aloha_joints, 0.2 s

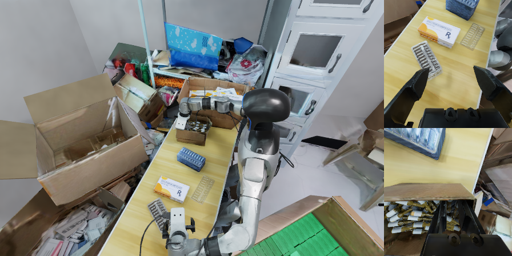R joints -70 -40 55 50 -6 0 73, 374 -177 96, 11 16 -98, 99 11 13, 17. L joints 1 78 -2 27 -36 -15 -83, 214 285 114, 24 -68 -69, -94 -35 2, 82. Camera 92 515 920, 21 -65 -74, -95 -31 0
[0.010, 1.355, -0.040, 0.466, -0.628, -0.264, -1.444, 0.99, -1.217, -0.700, 0.961, 0.869, -0.102, -0.002, 1.271, 0.21]

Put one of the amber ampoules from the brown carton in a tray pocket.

[0.010, 1.355, -0.040, 0.466, -0.628, -0.264, -1.444, 1.00, -1.206, -0.681, 0.976, 0.896, -0.117, -0.018, 1.253, 0.21]
